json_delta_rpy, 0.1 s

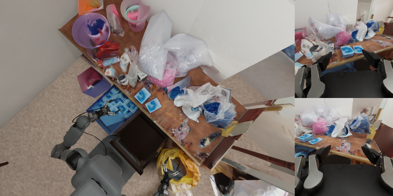R 433 -314 184, 92 28 -28, 29 -96 0, 96. L 430 322 196, 93 -26 -27, -27 -96 0, 90. Camera 504 63 1436, 11 10 -99, 70 -71 1

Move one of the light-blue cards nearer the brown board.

{"right": {"position": {"x": 4.9, "y": 13.6, "z": -3.5}, "rotation": {"roll": -0.4, "pitch": 0.5, "yaw": 1.5}, "grip": 0.94}, "left": {"position": {"x": 5.4, "y": -1.2, "z": -4.0}, "rotation": {"roll": 0.1, "pitch": 0.9, "yaw": 0.5}, "grip": 0.89}}
